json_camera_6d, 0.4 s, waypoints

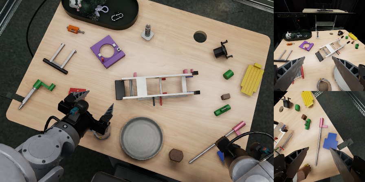R 267 175 835, 4 -10 99, 64 77 5, 60. L -107 28 799, 39 -51 77, 88 45 -15, 78. Camera 937, 0 -29 -96
{"right": {"position": [0.267, 0.175, 0.835], "rotation": [0.771, -0.630, -0.098, 0.636, 0.770, 0.053], "gripper": 0.060}, "left": {"position": [-0.107, 0.028, 0.799], "rotation": [0.265, -0.734, -0.625, 0.883, 0.446, -0.149], "gripper": 0.078}}

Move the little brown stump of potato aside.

{"right": {"position": [0.197, 0.180, 0.817], "rotation": [0.443, -0.896, 0.012, 0.874, 0.435, 0.217], "gripper": 0.061}, "left": {"position": [-0.107, 0.028, 0.799], "rotation": [0.265, -0.734, -0.625, 0.883, 0.446, -0.149], "gripper": 0.078}}
